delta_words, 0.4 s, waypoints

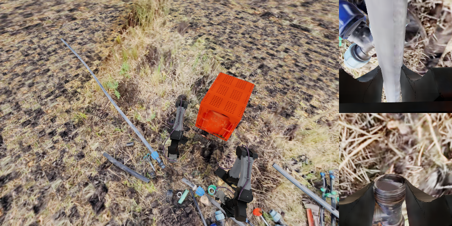R 26 1288 514, -10 93 -35, -99 -8 6, 39. L 383 1225 84, -33 93 -18, 53 34 78, 21. Camera 1324, 0 81 59, 100 0 0

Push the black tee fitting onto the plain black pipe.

R right 1 up 32 near 44 tipnear 7 ccw 13 tipleft 18 close 39 L up 2 near 1 tipaway 0 close 21
